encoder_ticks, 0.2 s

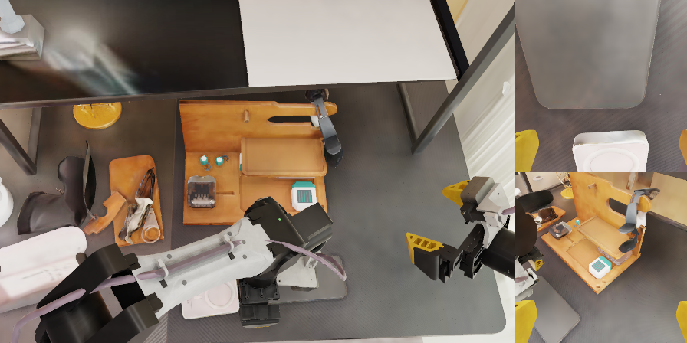R joints -46 74 61 -80 -65 -92, 242 -309 236, 64 64 -42, 71 -71 -1, 94. L joints -60 121 92 -64 0 27, 195 -58 40, -3 5 -100, -100 -6 2, 93. Camera -2 0 889, 44 -8 -90, -4 -100 7
1521,2887,2740,1141,1309,1000,94,1367,3425,3092,1318,2050,2355,93

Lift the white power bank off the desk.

1521,2887,2740,1141,1309,1000,94,1390,3311,2990,1340,2049,2371,94
